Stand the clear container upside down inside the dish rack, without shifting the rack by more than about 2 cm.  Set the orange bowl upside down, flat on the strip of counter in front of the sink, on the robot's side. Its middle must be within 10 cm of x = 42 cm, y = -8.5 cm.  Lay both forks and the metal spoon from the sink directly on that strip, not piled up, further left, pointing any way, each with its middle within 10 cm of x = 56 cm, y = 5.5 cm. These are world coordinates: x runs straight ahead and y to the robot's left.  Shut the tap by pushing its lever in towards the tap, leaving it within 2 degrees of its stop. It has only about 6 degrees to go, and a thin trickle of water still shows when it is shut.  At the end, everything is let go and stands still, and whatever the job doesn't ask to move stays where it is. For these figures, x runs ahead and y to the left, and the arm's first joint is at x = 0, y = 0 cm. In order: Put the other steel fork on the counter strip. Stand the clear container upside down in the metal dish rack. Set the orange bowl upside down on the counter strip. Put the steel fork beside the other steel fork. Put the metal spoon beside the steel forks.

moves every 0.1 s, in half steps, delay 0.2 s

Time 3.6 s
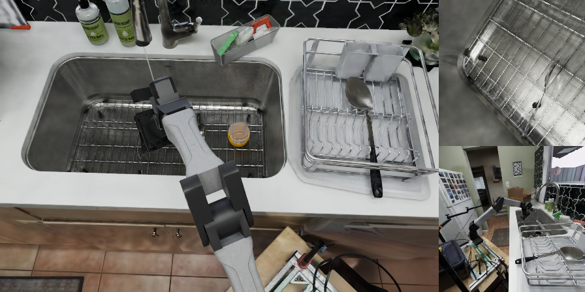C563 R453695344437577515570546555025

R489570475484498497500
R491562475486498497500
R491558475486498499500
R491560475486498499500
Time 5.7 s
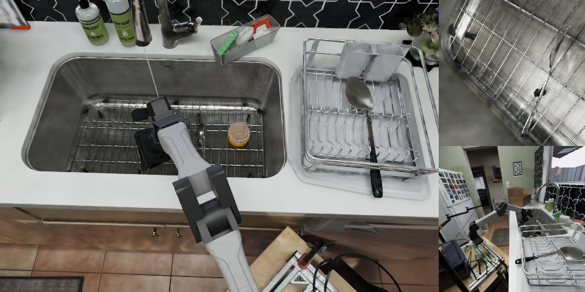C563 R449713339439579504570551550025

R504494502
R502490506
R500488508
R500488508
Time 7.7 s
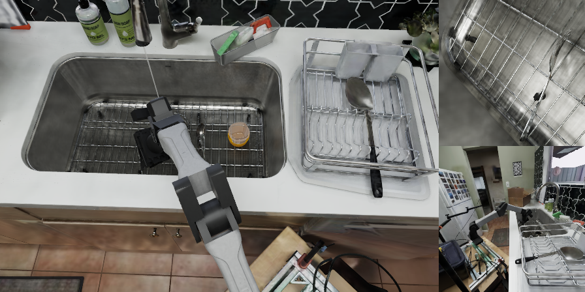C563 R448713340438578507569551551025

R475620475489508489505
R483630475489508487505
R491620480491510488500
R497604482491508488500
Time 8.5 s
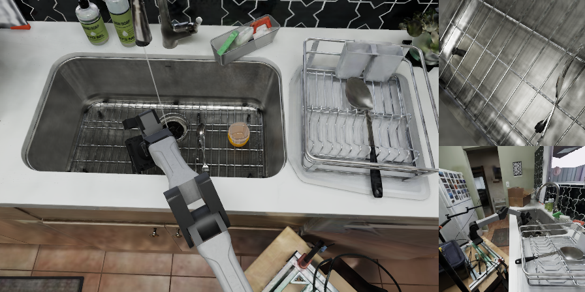C563 R439726343438577513571547553030

R508584473489504491500
R506580474490504493500
R505576476492504492500
R505572476492504492500
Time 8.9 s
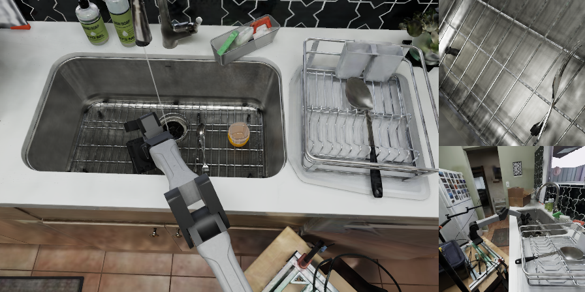C563 R439730342439578513571547552030

R507570476492504492490
R507566478492504492490
R507568476492504492490
R507568476492504492500
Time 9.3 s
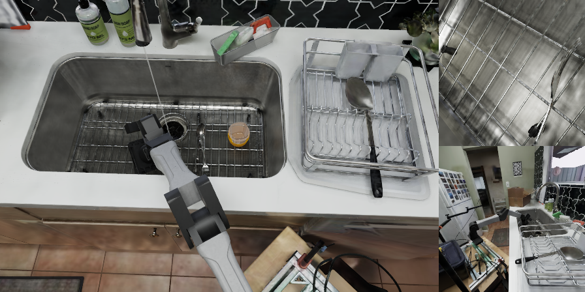C563 R439732342438578513571547552024

R508570473490504493491
R508572471489504491500
R508572471489504491500
R508568473489504491500
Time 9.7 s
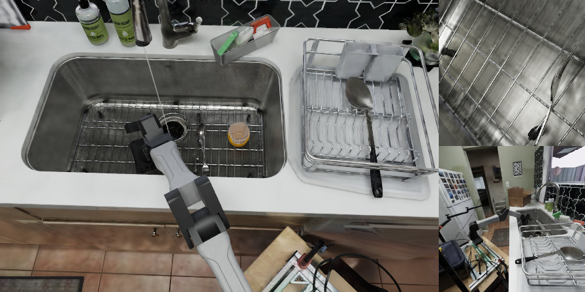C563 R439732343438577514571547552008

R508564473490504493500
R508562471490504493500
R510562471489504491500
R510560471489502491500
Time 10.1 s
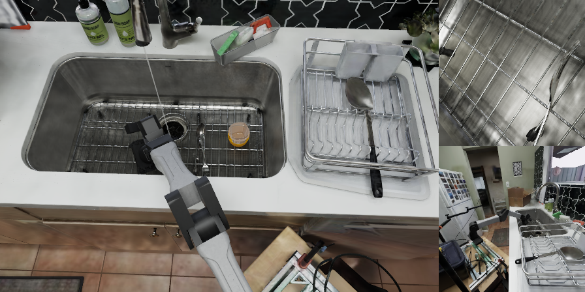C563 R439733343438577514571547552006

R509548477492502492500
R505522490
R508508502
R508502504
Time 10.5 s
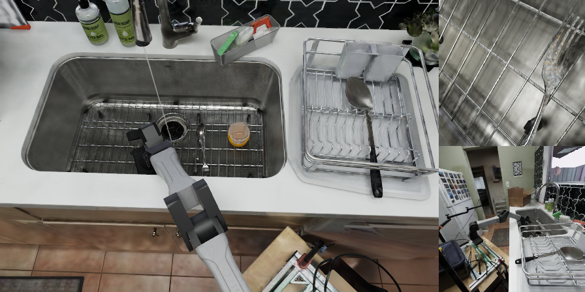C563 R439740339440580511573548549007

R504496506
R502494504
R500494504
R498494504
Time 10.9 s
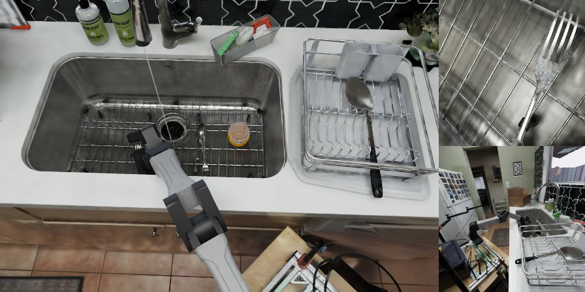C563 R440741338442581511574546548007

R498494502
R498494502
R498494502
R498494502
R498494502
R498494502
R498494502
R498494502
R498496502
R498494502
R498494502
R498494502500500502493
R498496502500500502493
R498496502
R500496502
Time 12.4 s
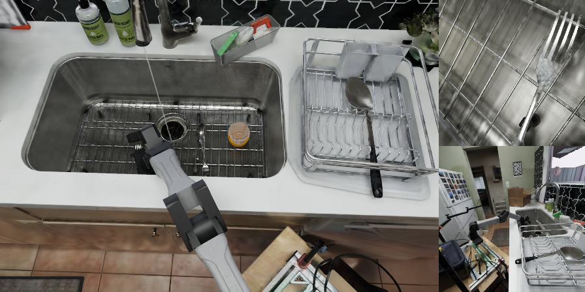C563 R440741338442581511574547549000

R500496502
hold
hold
hold
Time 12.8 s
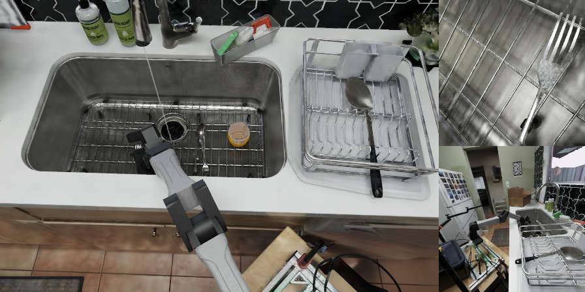C563 R439741339441580511573547549000

hold
hold
R498494502
R498494502
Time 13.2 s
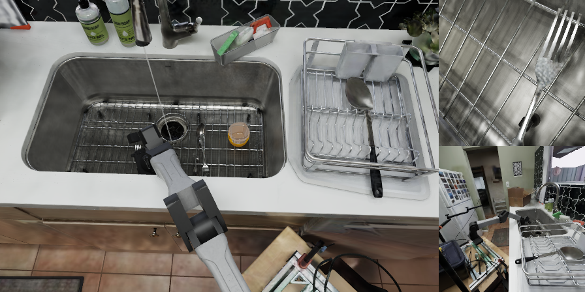C563 R440742338441580511573547549000

R498494502
R498494502
R498494502
R498494502
R498494502
R498494502
R500494502
R500494502
R498496504
R498498504
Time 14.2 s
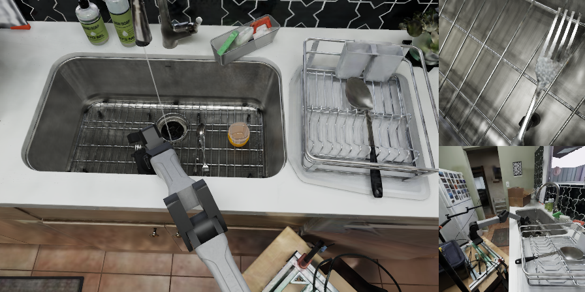C563 R440741338441580511573547549000

R498498504
R498498504
R498498504
R498498504
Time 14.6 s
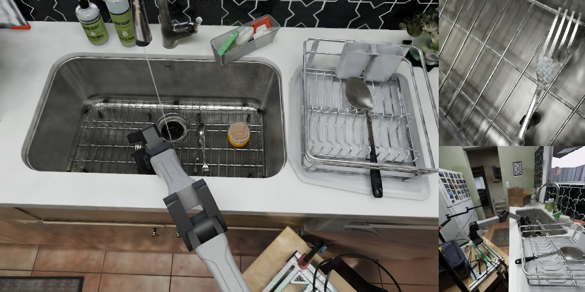C563 R440741338441580510573547549000

R498498504
R498498504
R498498504
hold
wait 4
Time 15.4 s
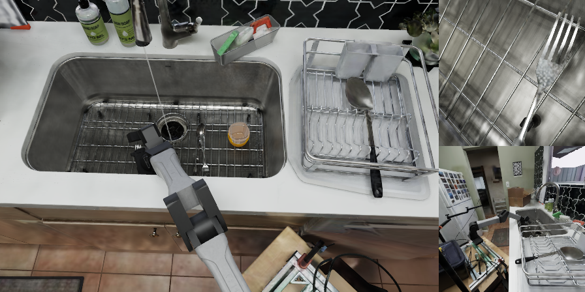C563 R440741339441580511573547549000

R500498500
R500494500
R502480500
R502468500
R518450503502502496514
R536442504502506494509
R554442507501508490515
R571446512501512488500
R569462508501510488510
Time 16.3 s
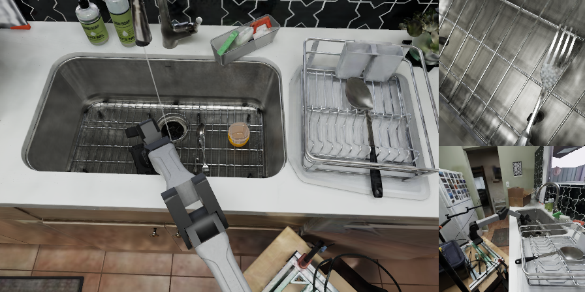C563 R441732339442581513575546549012

R558476501501508488500
R542492494499504490506
R531500488498502492500
R521506487496500494500
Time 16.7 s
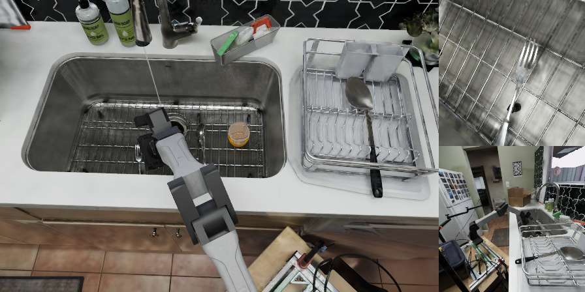C563 R450723343447583519579541545020

R517508487496500494500
R515506487
R515506487
R515506487
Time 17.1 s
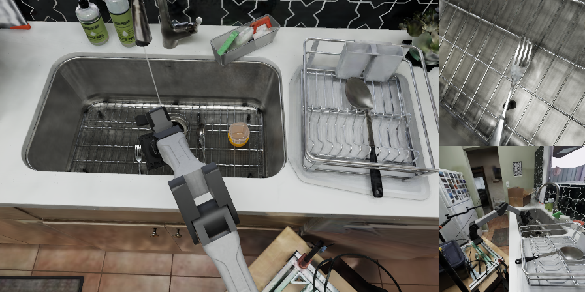C563 R451723343448583519580540544023

R513506487
R511506489
R508504494
R506502496
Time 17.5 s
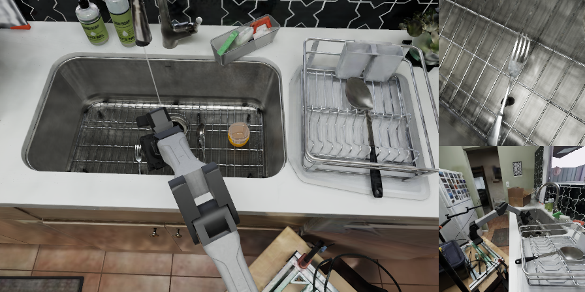C563 R452723342449584518581539544023

hold
hold
hold
hold
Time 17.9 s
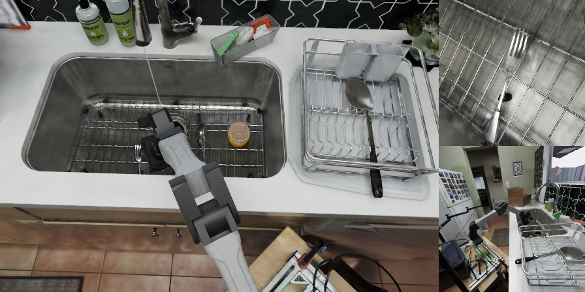C563 R453723341450585518581539544023

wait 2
R494504500
R488506501502500500500
R474514504504504498500
R460522506508508496500
R439536512512512495500
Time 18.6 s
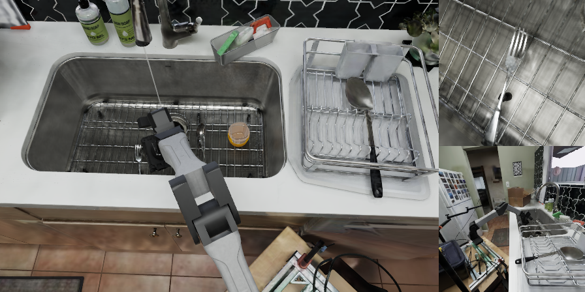C563 R453723341450585518581538544023

R422546511512514493500
R422560505508516494500
R444584493500516492500
R469600488495514490500
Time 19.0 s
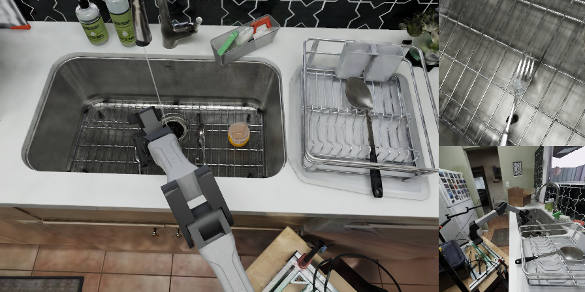C563 R445721345452583528584533544023

R485598487493514490500
R491588486494510492500
R489578485496506496500
R487572483496504498500
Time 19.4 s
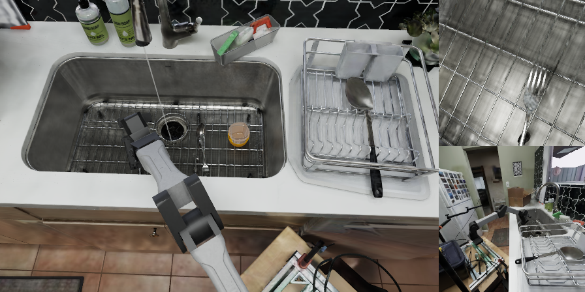C563 R439726346455584532586531541023

R487570481494502498500
R489574479494502496500
R491576475492500496500
R490576473492500496500
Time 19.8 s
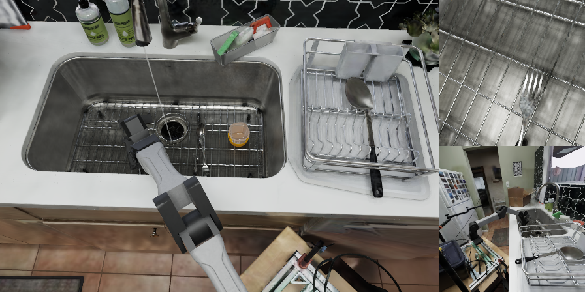C563 R438729347457583534587529539023

R490570473492500498500
R492564472492500498500
R493558474492500498500
R493558474492500498500
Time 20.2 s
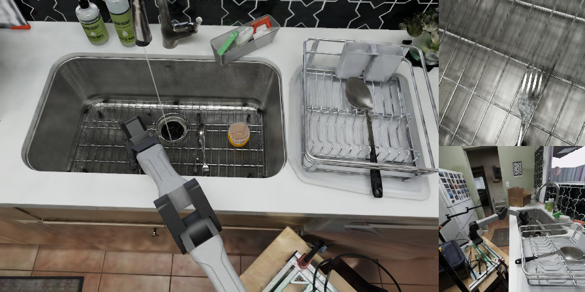C563 R438731347457584534588529538023

R493558474494500498500
R495560474492500496500
R496558472492500496500
R501550476492500496500
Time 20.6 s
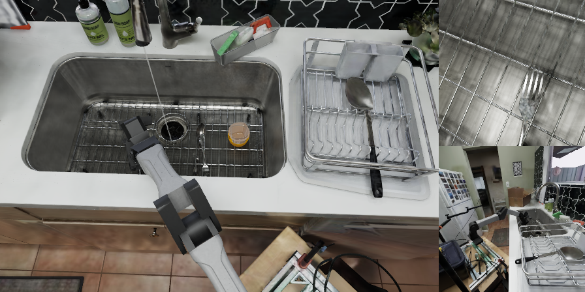C563 R437732347457583534587530538023

R503528488
R502506500
R500492508
R499486510
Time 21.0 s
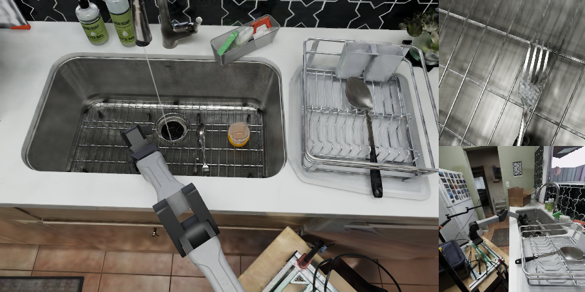C563 R437740343458586530588529537023

R498488508
R500490506
R500492506
R502496502
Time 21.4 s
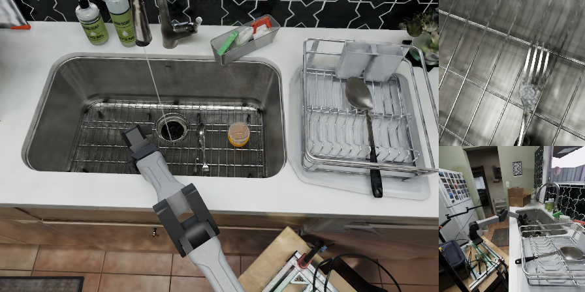C563 R437739344458586531588530537023

R502496504
R502496502
hold
R500502500
R500504500
R500510500
R500514500
R500518502
R500526498
R504532492
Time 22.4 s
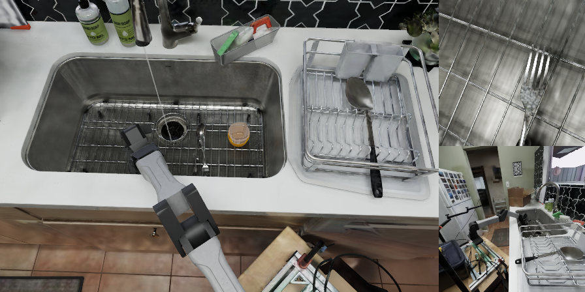C563 R436738344458585532588530538023

R509534487
R509532487
R507526490
R506522492
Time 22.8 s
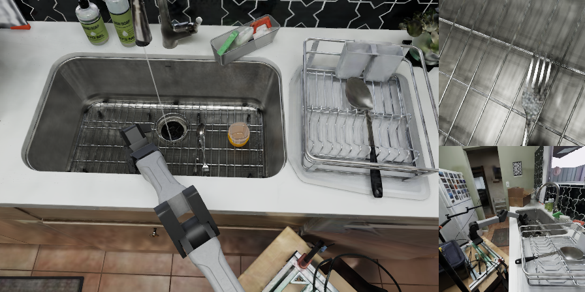C563 R436739345457584532588530538023

R506522492
R506520492
R506516494
R502508496
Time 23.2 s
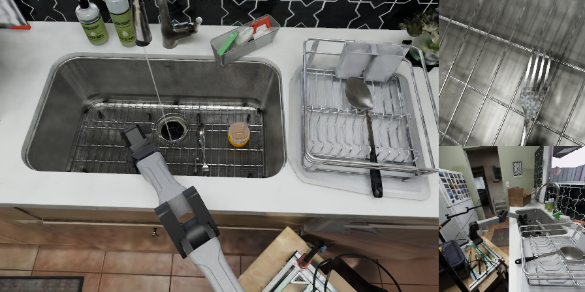C563 R436740345458585532588530538023

R502506498
R502506498
R502506498
R502506496
R502506496
R504506496
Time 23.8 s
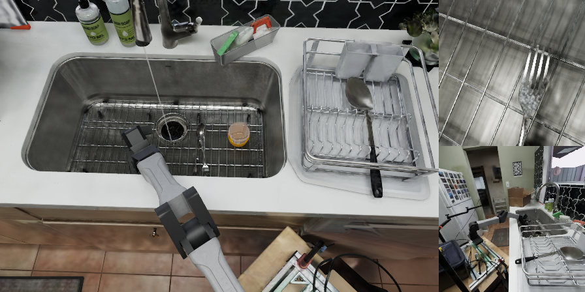C563 R436741344458585531588530538023

R504508494
R506508492498498496500
R507510490498498494500
R509510489498496494500
R508508492498496496500
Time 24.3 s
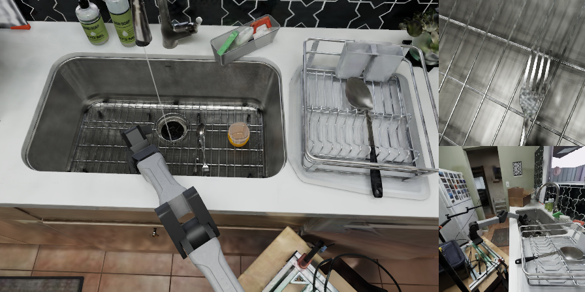C563 R436741345458585532588530538023

R508506492
R508506492
R506506494
R506506494
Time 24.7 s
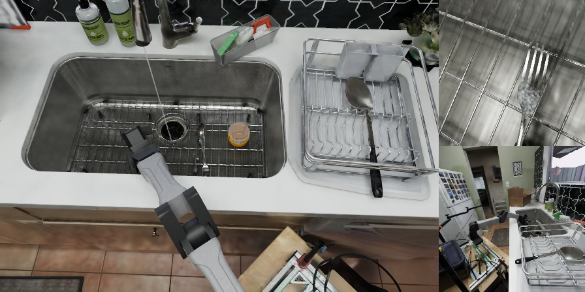C563 R437741344458585531588529538023

R506506494
R504504496
R504504496
R504504496
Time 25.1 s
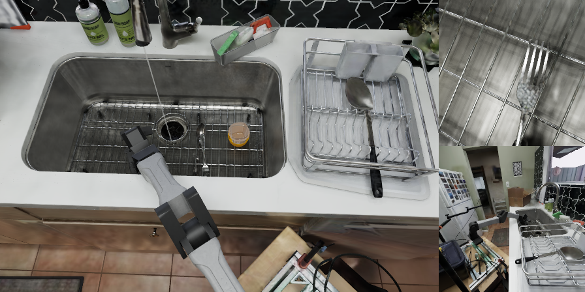C563 R437741344459586530588529538023

R504508496
R504510496
R502510496
R502510496
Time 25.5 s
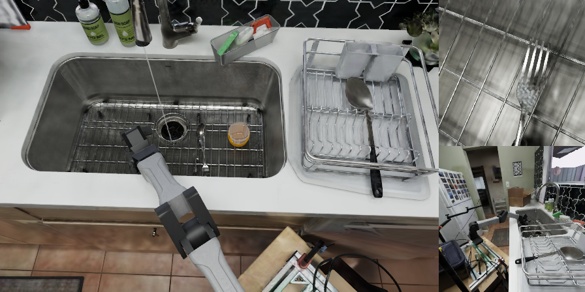C563 R437741344459586530588528539023

R502510496
R502510496
R502510496
R502510496
R504510496
R504508496
R504510496500500498483
R504510492498500498483
R506510492498500498494
R504510492
R504512492
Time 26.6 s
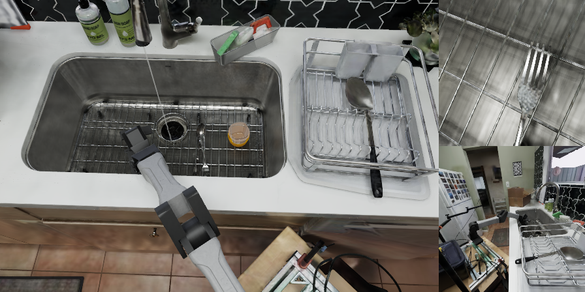C563 R437741344458585531587529539005

R504510492
R504510492
R504510492
R504510492
R504510492
R504510492
R504510492
R502510494
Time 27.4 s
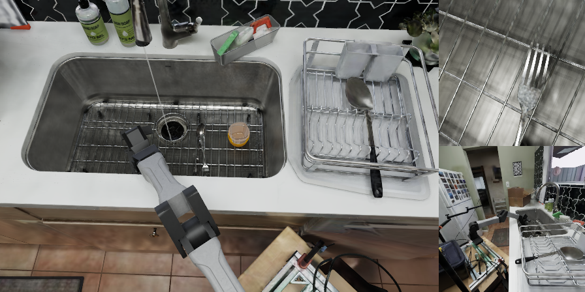C563 R437741344458585531587529539005

R502510494
R502508494
R502508494498500498495
R502510494498500498495
R502508496
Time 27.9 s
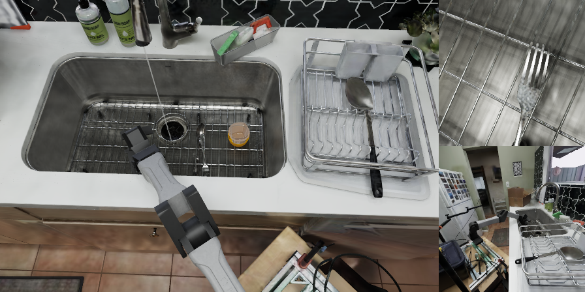C563 R437741344458585531587529539005

R502508496
R500508496
R500508496
R502508496
R500508496
R502508496
R500508496
R500508496
R500508498
R500508496
R500504498
R500500498
R500494498
R498488498
R500490498
R500490498
R500490498
R500490498
R498490498
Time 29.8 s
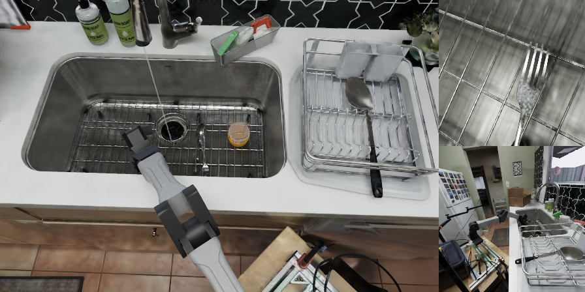C563 R437741344458585531588528539004

R498490498
R498490498
R498490498
R498486498
R498482498
R498478498
R498472498
R498466498
R496462502
R494462506
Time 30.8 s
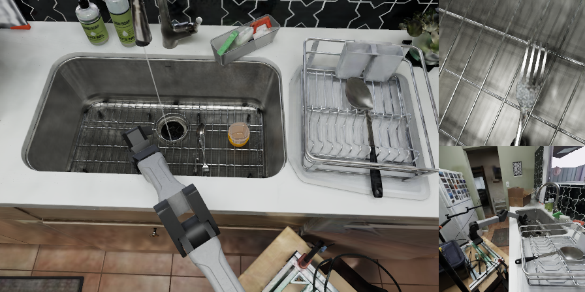C563 R438741344458586531588529539001

R492462508
R492462508
R492462508
R492462508
R492462508
R492462508
